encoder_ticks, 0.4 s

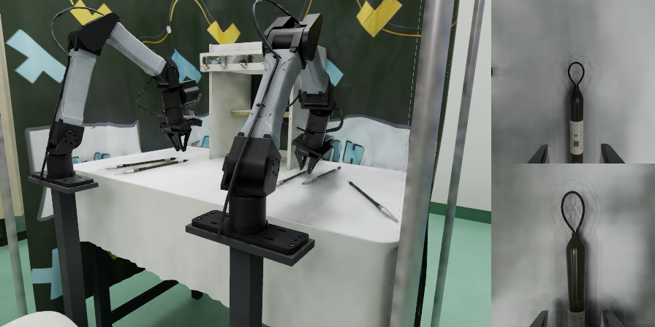R joints 8 127 92 -34 -14 12, 488 -185 18, 31 30 -90, 3 -95 -31, 25. L joints -11 106 73 -45 -2 -10, 376 234 54, 20 -1 -98, -1 -100 1, 25. Camera -443 -601 237, 81 55 -20, 57 -82 1
2144,3496,3098,1661,1884,2190,25,1925,3259,2884,1532,2026,1930,25

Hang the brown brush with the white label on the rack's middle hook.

2150,3494,3069,1689,1886,2195,24,1925,3259,2884,1532,2026,1930,24
